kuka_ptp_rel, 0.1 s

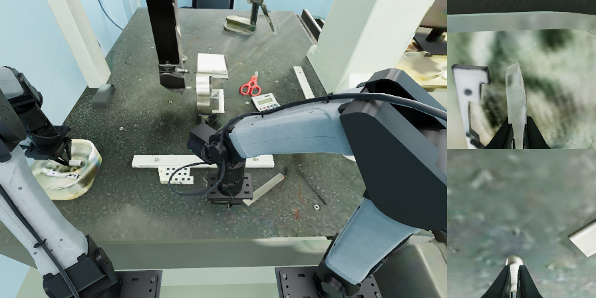R joints 48 97 56 -49 0 48, 187 -25 28, 0 0 -100, 0 -100 0, 7. L joints 32 116 85 -59 0 -55, 318 431 43, 0 0 -100, 100 -5 0, 10. Camera -84 5 559, 65 -3 -76, -3 -100 2

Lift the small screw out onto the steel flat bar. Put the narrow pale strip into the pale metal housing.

R: PTP_REL {A1 -0.03, A2 -0.13, A3 -0.11, A4 0.07, A5 -0.07, A6 -0.03}
R: GRIP(22.0)
L: PTP_REL {A1 0.03, A2 -0.03, A3 -0.08, A4 0.06, A5 0.05, A6 0.00}
L: GRIP(25.3)
